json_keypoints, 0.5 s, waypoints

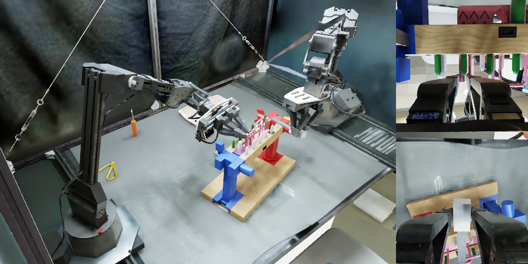R -202 -21 256, -6 14 -99, 2 99 13, 20. L -84 44 208, -95 -19 -26, 20 -98 1, 7. Camera -573 586 755, 63 -49 -60, -62 -79 0
{"right": {"points": [-194.9, -37.6, 374.5, -202.7, -41.0, 253.2, -201.8, -1.7, 258.5]}, "left": {"points": [30.0, 67.1, 239.4, -80.9, 30.6, 208.2, -86.2, 57.4, 207.8]}}

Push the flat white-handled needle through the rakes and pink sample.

{"right": {"points": [-240.9, -39.8, 315.6, -242.0, -43.4, 195.3, -245.0, -23.6, 196.4]}, "left": {"points": [30.0, 67.5, 238.3, -81.5, 34.5, 207.2, -85.5, 54.1, 207.2]}}
